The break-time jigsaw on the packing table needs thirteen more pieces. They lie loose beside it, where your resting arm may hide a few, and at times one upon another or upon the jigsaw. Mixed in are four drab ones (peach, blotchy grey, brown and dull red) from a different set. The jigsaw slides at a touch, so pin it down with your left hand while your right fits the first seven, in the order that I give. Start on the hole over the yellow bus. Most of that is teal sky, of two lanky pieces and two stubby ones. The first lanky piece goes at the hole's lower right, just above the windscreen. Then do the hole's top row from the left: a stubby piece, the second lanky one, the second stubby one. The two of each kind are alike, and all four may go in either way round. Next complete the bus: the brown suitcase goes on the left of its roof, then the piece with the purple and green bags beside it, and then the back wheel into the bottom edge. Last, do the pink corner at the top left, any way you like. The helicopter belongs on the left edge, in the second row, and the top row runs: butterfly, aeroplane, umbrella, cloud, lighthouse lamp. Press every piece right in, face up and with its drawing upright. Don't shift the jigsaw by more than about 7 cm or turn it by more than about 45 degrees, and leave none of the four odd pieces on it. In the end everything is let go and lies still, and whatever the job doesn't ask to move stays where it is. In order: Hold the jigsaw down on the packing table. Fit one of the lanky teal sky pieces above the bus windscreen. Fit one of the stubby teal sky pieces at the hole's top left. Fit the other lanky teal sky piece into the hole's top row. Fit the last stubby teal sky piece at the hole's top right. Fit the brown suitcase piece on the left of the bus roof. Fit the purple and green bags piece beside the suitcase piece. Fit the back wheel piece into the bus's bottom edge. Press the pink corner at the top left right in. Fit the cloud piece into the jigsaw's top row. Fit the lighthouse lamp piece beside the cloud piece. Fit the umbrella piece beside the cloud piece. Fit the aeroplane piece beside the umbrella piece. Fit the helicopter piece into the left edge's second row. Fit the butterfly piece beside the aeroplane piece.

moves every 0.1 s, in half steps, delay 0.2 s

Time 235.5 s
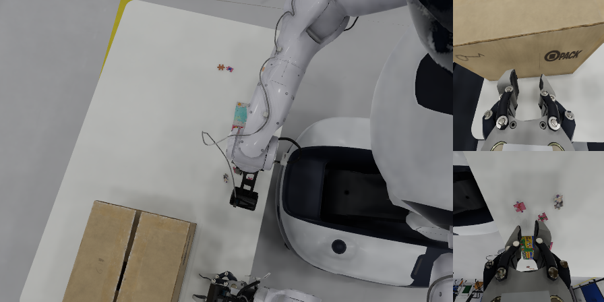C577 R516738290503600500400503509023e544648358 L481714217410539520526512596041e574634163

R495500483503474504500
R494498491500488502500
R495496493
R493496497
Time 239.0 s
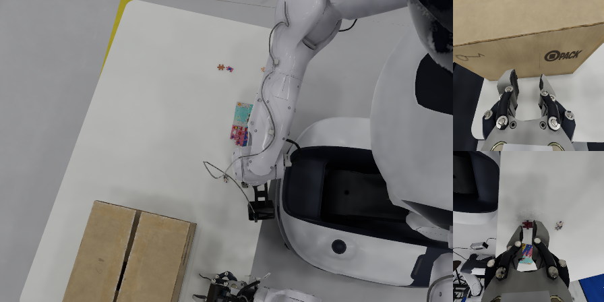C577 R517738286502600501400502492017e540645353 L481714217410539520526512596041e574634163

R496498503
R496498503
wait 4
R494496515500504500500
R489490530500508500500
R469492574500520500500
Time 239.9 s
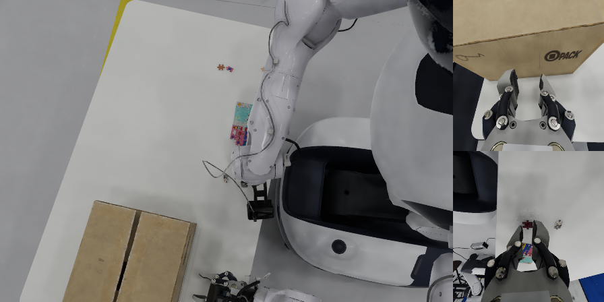C577 R516737288502600501400502494017e540644358 L481714217410539520526512596041e574634163

R456496606498530500500
R452508619500532502500
R457516608500528500500
R473520571500520500500
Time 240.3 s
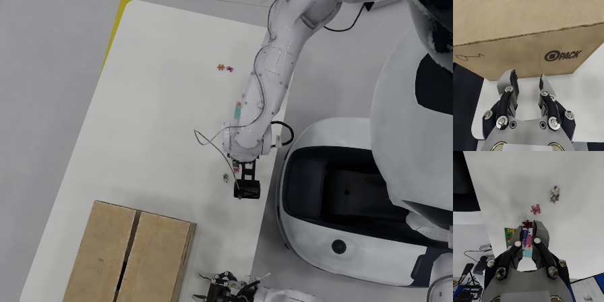C577 R509737306502600501401501511017e541643366 L481714217410539520526512596041e574634163

R481520546502514500500
R494516515
R501512504
R504506497
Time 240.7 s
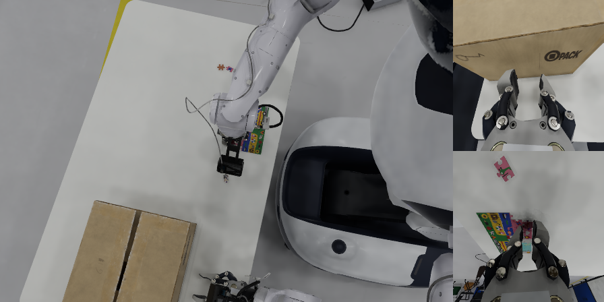C577 R504741316502600501402502522017e543642373 L481714217410539520526512596041e574634163

R503504495
R503504495
R503502495
R503502495
R504502497
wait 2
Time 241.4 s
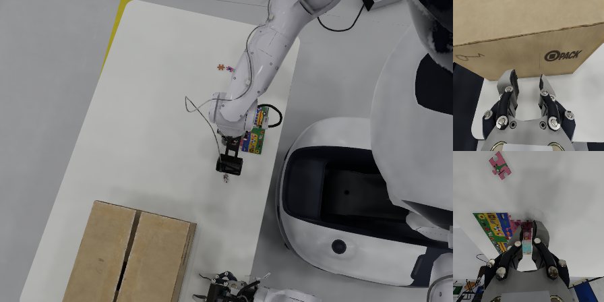C577 R504741316502600501402502522017e543642372 L481714217410539520526512596041e574634163

hold
R500500498
R502500498
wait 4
R500500500500500500514
hold
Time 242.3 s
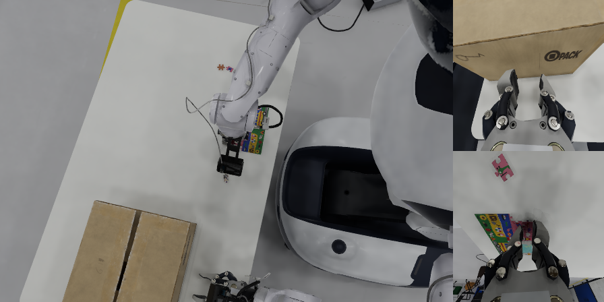C577 R505741316502600501402502522017e543642372 L481714217410539520526512596041e574634163

hold
R500500500500500500492
R500500500500500500490
R500500500500500500493
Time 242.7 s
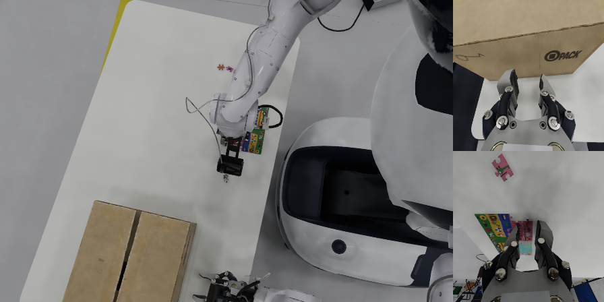C577 R505741316502600501402502522027e543642372 L481714217410539520526512596041e574634163

hold
hold
hold
hold
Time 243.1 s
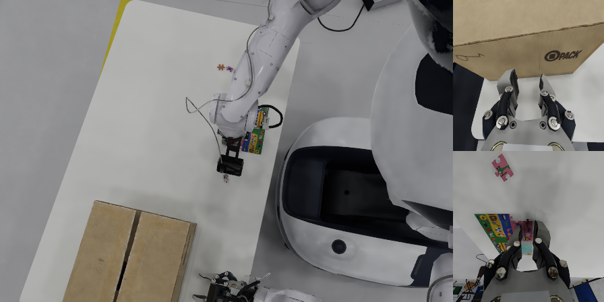C577 R505741316502600501402502522020e543642372 L481714217410539520526512596041e574634163

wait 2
R500496500
R500494500
R497496494500500500480
R494498491500502502480
R494498491500502502490
R495502497
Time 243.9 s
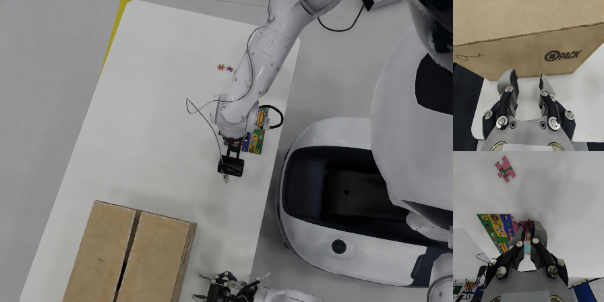C577 R505741315502600501402502522000e543642372 L481714217410539520526512596041e574634163

R496504501
R498506500
R500506498
R504506499
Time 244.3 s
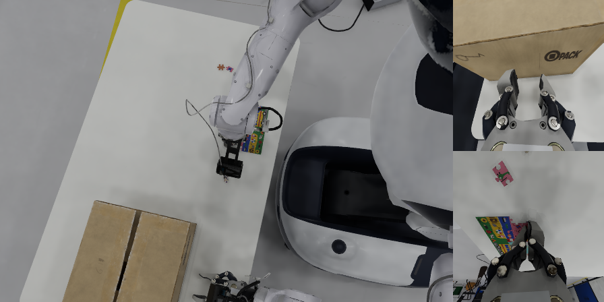C577 R504742314502600501403501522000e543643371 L481714217410539520526512596041e574634163

R506506501
R504504501
R504502501
R504502501
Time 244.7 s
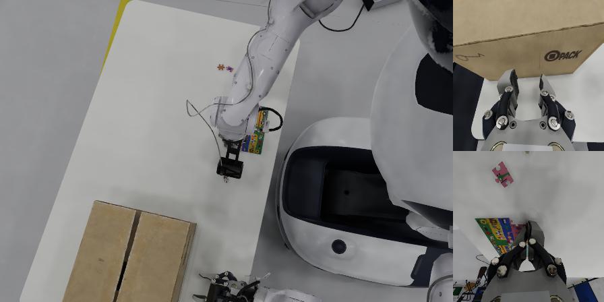C577 R504742314501600501402501522000e543643371 L481714217410539520526512596041e574634163

R502504502
R502504502
R502502502
R502502502
R502502502
R502502502
R502502502
R502502502
R502502502
R502502502
R500500500
R496496499
R496490499
R496484499
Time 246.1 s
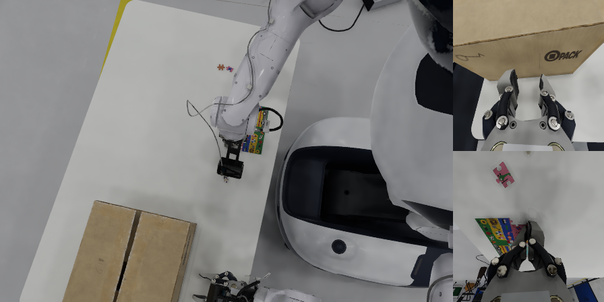C577 R505742314502600501402501522000e543643371 L481714217410539520526512596041e574634163

R495480495498484500524
R493482497498468500524
R494480487500440502518
R495476479500420502500
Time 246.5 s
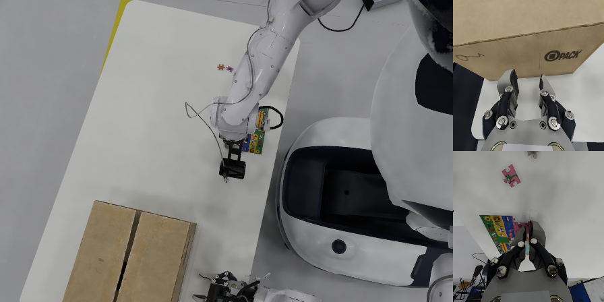C577 R505739313503600500401503510019e542641371 L481714217410539520526512596041e574634163

R495478466500414502500
R492482465500414502500
R496488462500412500500
R494492464500412502500
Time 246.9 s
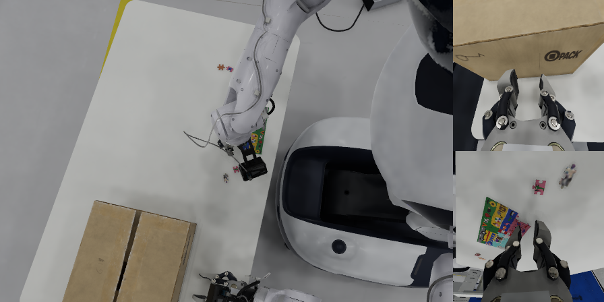C577 R505736308502600501414502449023e536635368 L481714217410539520526512596041e574634163

R495496466500414502500e451434447
R493496471502412502500e449420431
R487498472503410504500
R487500472503410506500
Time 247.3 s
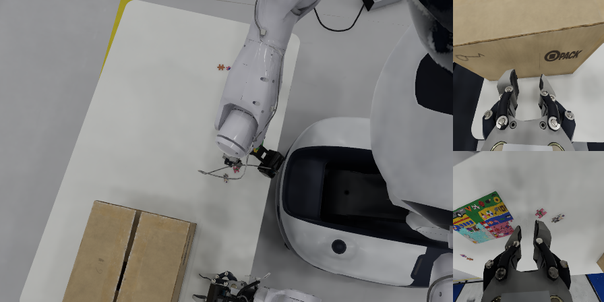C577 R507737300502600500462501407023e529626358 L481714217410539520526512596041e574634163

R488502478505424505500
R491502483505436503500e492464436
R492502487502458502500
R491500493502476502500
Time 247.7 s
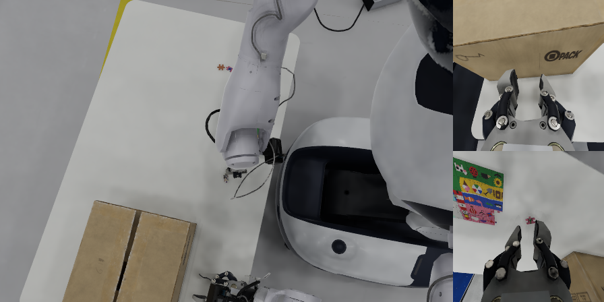C577 R506738294500600501519501402023e524616345 L481714217410539520526512596041e574634163

R493498497500488502500
R494498499
R496498501
R496498499
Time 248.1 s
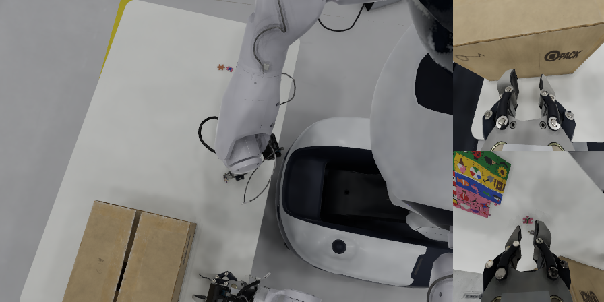C577 R506738293500600502529502404023e524614340 L481714217410539520526512596041e574634163

R496498499
R496498499
R496498499
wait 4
R500510500
R500522500500502500500
R504524501
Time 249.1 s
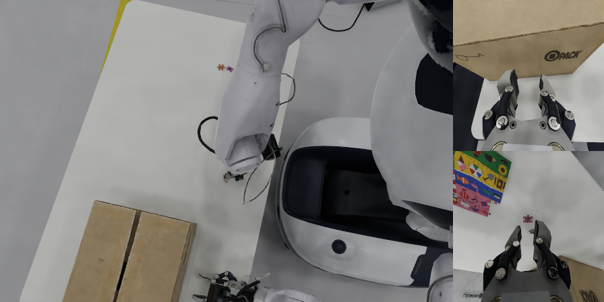C577 R504738293499600501529502404023e524614340 L481714217410539520526512596041e574634163

R508518501
R506512501e504520510
R506510501e504520514
R508506501500502498489
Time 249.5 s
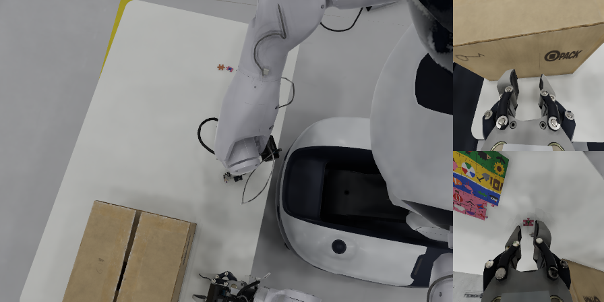C577 R504742293498600502530503405023e525617340 L481714217410539520526512596041e574634163

R506504501500502498489
R504504501500502498493
R504502501
R504502501
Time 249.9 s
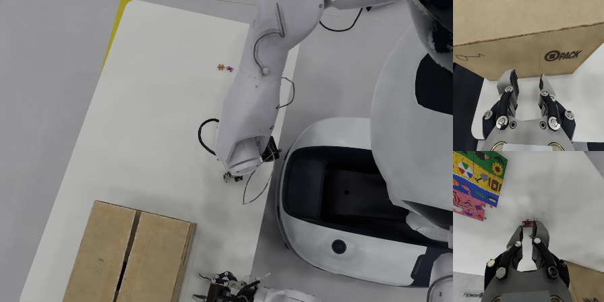C577 R505742293498600502529502404017e525619341 L481714217410539520526512596041e574634163

R504502501
R504500501500500500506
R502498502
R502492502
R500484500
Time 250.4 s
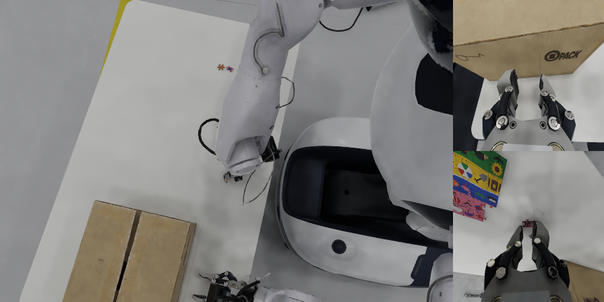C577 R505742293498600501529502404017e525618341 L481714217410539520526512596041e574634163

R496476499
R496474499
R496482499
R494492499
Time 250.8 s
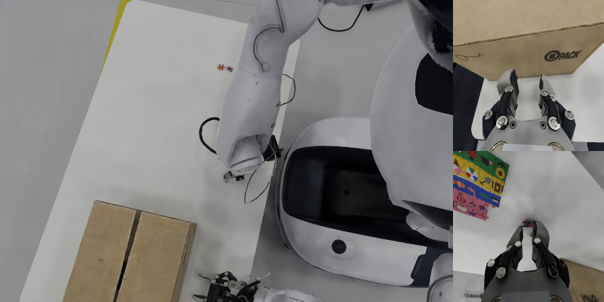C577 R506739293499600502529502404017e525617342 L481714217410539520526512596041e574634163

R494496499e501504508
R496496499e501504508
hold
hold
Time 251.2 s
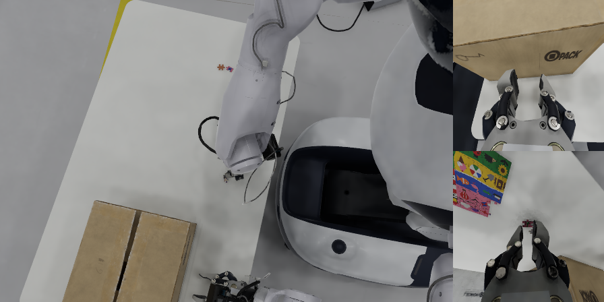C577 R505738293499600502529502404017e524616343 L481714217410539520526512596041e574634163

hold
hold
R499496506500488500500
R500494510500476500500
R503496530502450500500
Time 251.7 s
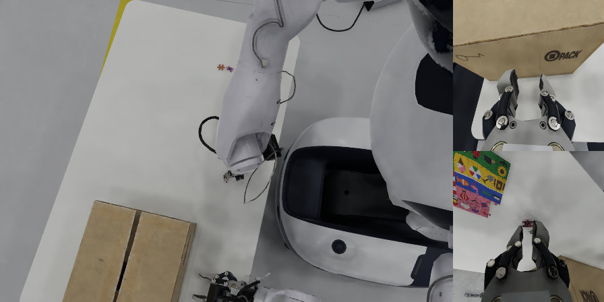C577 R505738293499600501532501405017e524615343 L481714217410539520526512596041e574634163

R507496541502426500500
R504500552502418502500
R504504550502418502500e495472505
R503510546502424502500e498482498
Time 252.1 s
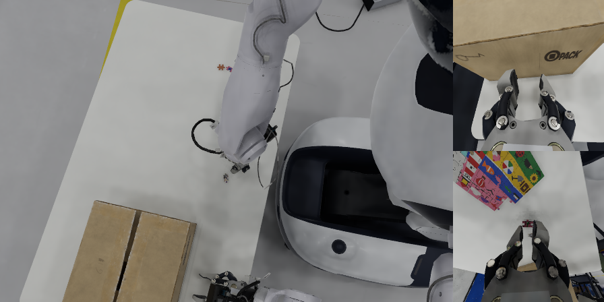C577 R507738301498600500578501437017e523609343 L481714217410539520526512596041e574634163

R507514541502428500500
R503512530502448502500
R501510516502470502500
R501508506500486500500e503492467
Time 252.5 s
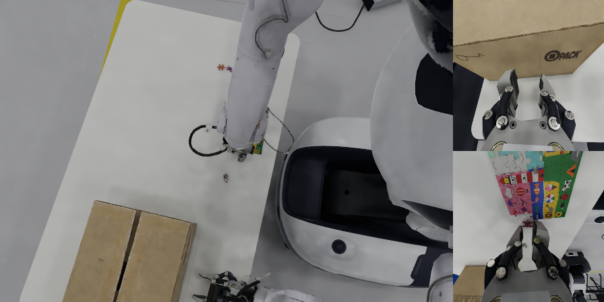C577 R508740307498600499597502475017e523606341 L481714217410539520526512596041e574634163

R498508502e503494465
R494504503
hold
hold
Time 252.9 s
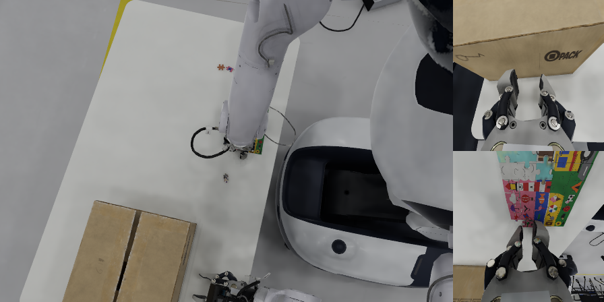C577 R508741308498600499598501481017e523605337 L481714217410539520526512596041e574634163

hold
hold
hold
R502502498
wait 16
R502500500500500500514
hold
hold
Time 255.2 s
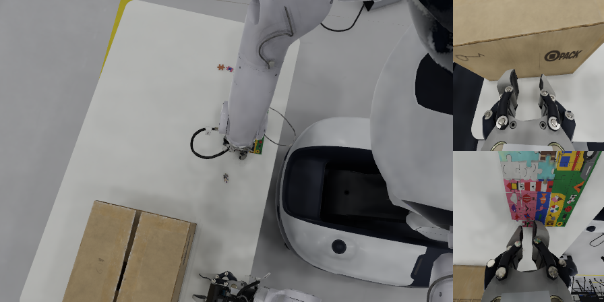C577 R508742307498600499598502481024e523605336 L481714217410539520526512596041e574634163

R500500500500500500492
R500500500500500500490
R502500500500500500493
hold
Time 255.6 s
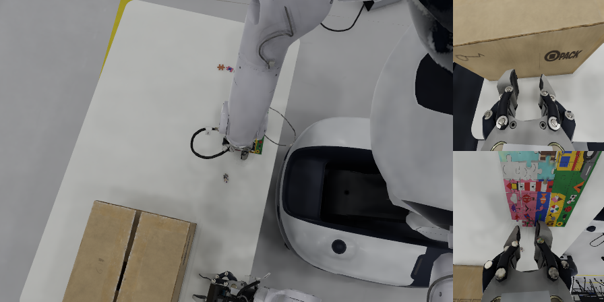C577 R508742307498600499598502481022e523605336 L481714217410539520526512596041e574634163

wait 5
R498496500
R500492500
R499494506500500500480
R500498512500500500480
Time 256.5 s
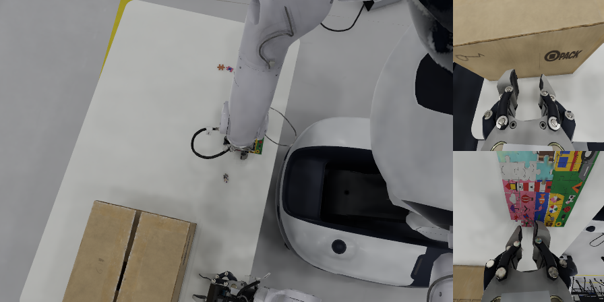C577 R508741307498600499598502481015e523605337 L481714217410539520526512596041e574634163

R498500514500500500490
R498502512e500496490
R497504507e502498488
R496504503
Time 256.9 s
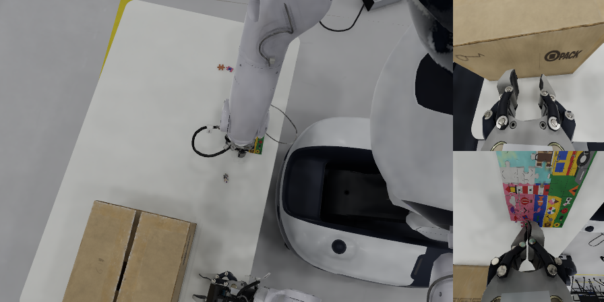C577 R509741309499600499598501481000e523604336 L481714217410539520526512596041e574634163

R496506503
R505508503
R511508502
R509504503
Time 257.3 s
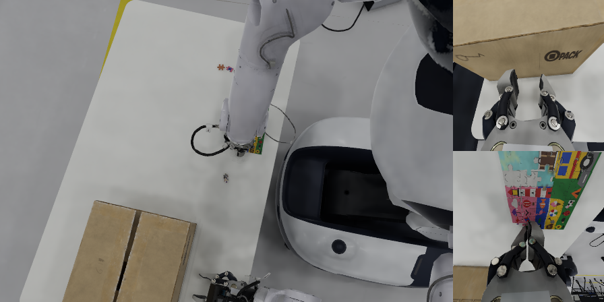C577 R508742309498600499598502481000e523604335 L481714217410539520526512596041e574634163

R509504503
R509504503
R509504503
R509504503
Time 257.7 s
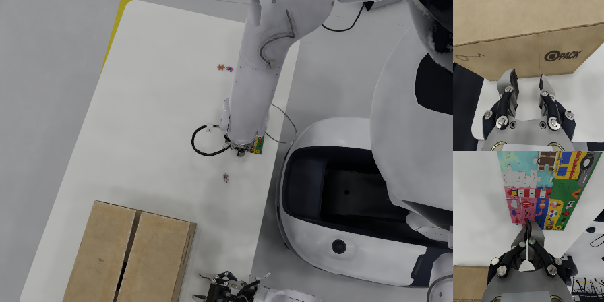C577 R508742309498600499598502481000e523604335 L481714217410539520526512596041e574634163

R509504503
R509504503
R509504503
R509504503
R509504503
R509504503
R509504503
R509504503
R504502501
R500500500
R502500502
R504500501
R503500504
R498500502
R494500503
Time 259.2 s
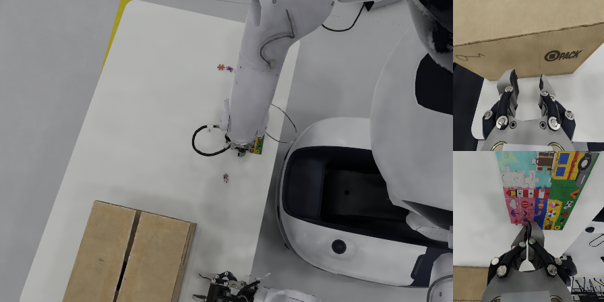C577 R509742309498600499598501481000e523604335 L481714217410539520526512596041e574634163

R492500501
R494500501
R496500499
R502500500
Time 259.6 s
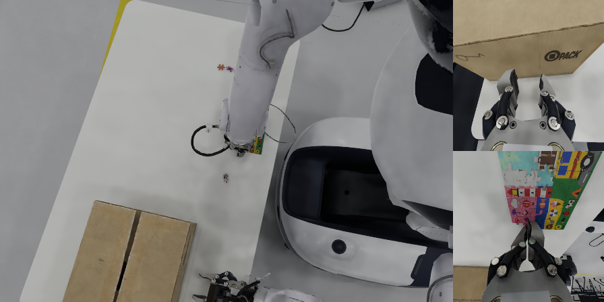C577 R508742309498600499598502481000e523604335 L481714217410539520526512596041e574634163

R504502499
R506502499
R506502499
R504502501
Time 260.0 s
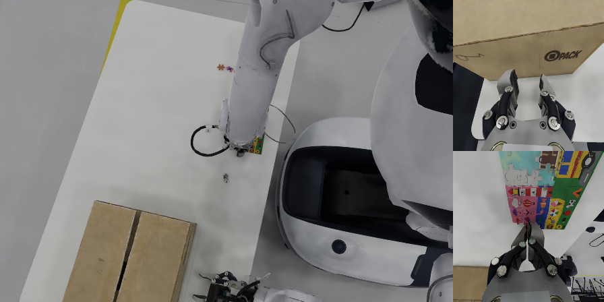C577 R508742309498600499598502481000e523604335 L481714217410539520526512596041e574634163

R500502502
R505502503
R509504503
R507504503
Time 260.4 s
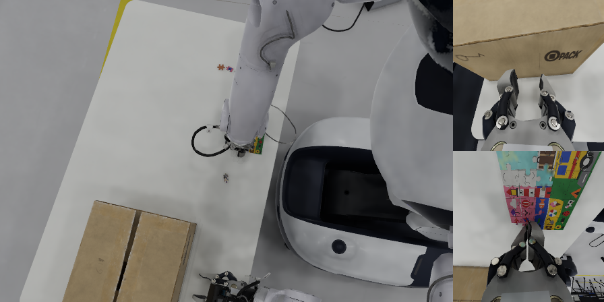C577 R508742309498600499598502481000e523604335 L481714217410539520526512596041e574634163

R505502503
R505502503
R505502503
R505502503
R505502503
R505502503
R505502503
R505502503
R505502503
R505502503
R505502503
R505502503
R500500502
R498496498
R496490499
R494484499
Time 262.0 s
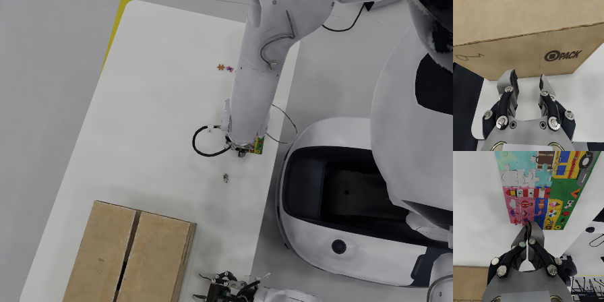C577 R509742309499600499598501481000e523604336 L481714217410539520526512596041e574634163

R492478513500516502519
R491476530500530502519
R486476567500556500515
R482476592500576500500
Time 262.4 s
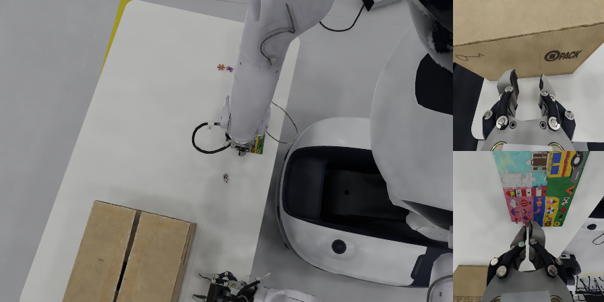C577 R509739312498600499596501471015e523601340 L481714217410539520526512596041e574634163

R481482608502582500500
R482488604500582500500
R484492604500582500500
R484496602500584502500
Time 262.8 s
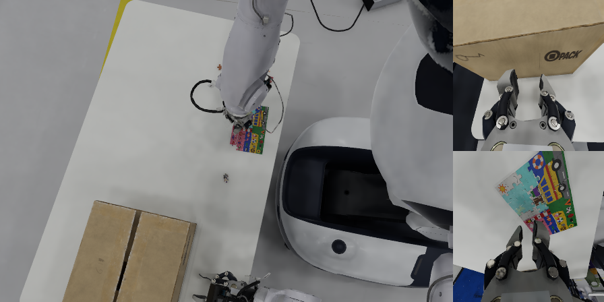C577 R506736334499600501558502418018e524599359 L481714217410539520526512596041e574634163

R484500602500584502500e535514606
R486502602498584500500e541520603
R486504603498584500500
R484506606500584502500
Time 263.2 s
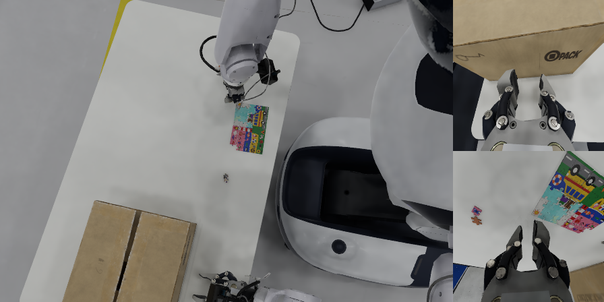C577 R504735353500600502508502400018e529601376 L481714217410539520526512596041e574634163

R486508589500572502500
R488510575498558500500
R490508550498538500500
R494506535500524502500
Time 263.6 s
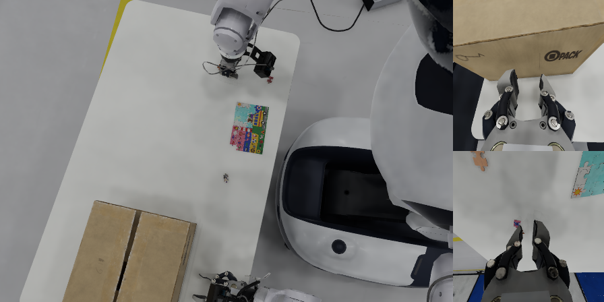C577 R502737371501600501457502410018e536604388 L481714217410539520526512596041e574634163

R496502513500512500500
R497500507
R496498501
hold
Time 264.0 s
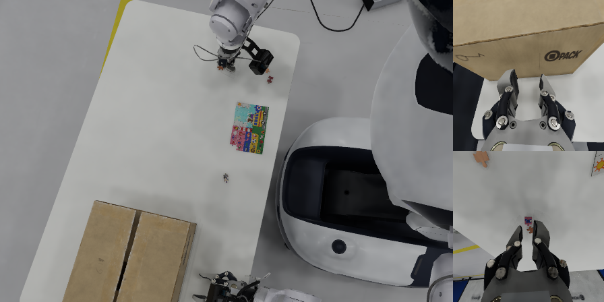C577 R501738375501600502448502415018e538606391 L481714217410539520526512596041e574634163

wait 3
R498510500
R498522500
R502522498
R504516497
